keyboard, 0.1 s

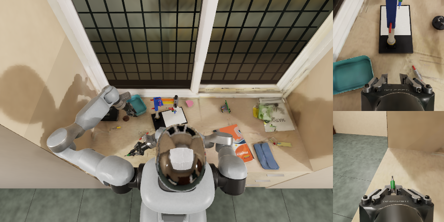R -270 1226 381, -79 58 -21, -24 3 97, 11. L -233 1139 642, 35 93 11, 26 1 -96, 30. Camera 1309, -2 86 50, 100 2 0

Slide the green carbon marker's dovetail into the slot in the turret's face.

R> d4 r1 w5 x11 L> d4 s2 x1
